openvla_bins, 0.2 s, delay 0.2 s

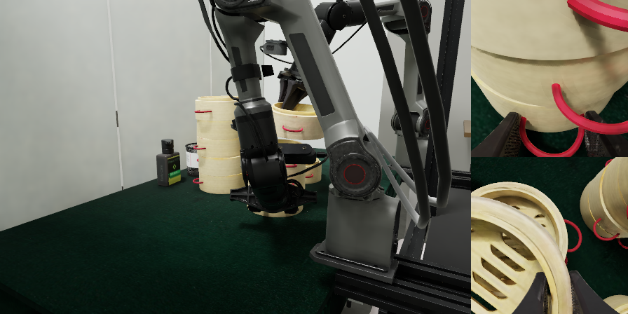R 113 -115 800, -43 89 15, -35 -31 88, 14. L 81 101 723, 13 37 92, 99 2 -15, 43. Camera 289, 0 -98 -22

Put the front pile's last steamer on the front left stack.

128 128 128 128 128 128 0 128 128 128 128 128 128 0
